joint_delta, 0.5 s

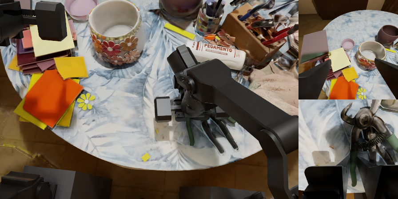R joints 30 99 60 -52 0 21, 246 -107 24, -2 0 -100, 16 -99 0, 12. L joints -1 70 74 -44 -1 -1, 353 247 282, 77 1 -64, 0 -100 -1, 86. Camera 50 -20 678, 34 4 -94, 10 -99 0

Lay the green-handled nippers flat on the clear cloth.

R521491581412500521488
